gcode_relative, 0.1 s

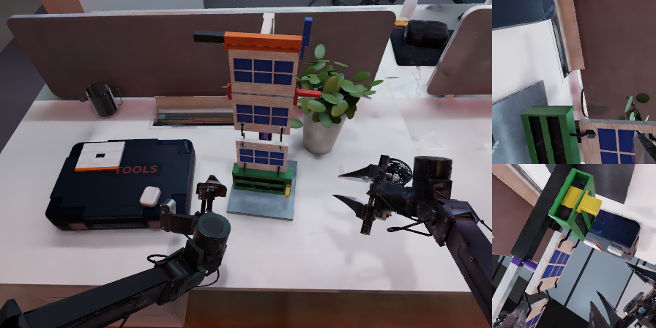R 406 -176 218, 49 76 -43, -84 29 -45, 38. L 393 120 190, 95 12 -29, 31 -14 94, 87. Camera 4 -4 815, 61 6 -79, 5 -100 -3

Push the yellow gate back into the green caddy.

T1 G91 G1 X0.0 Y0.0 Z0.0 A0.0 B0.0 C0.0 S38.5
T2 G91 G1 X-5.4 Y9.5 Z6.7 A2.3 B0.6 C2.2 S87.8
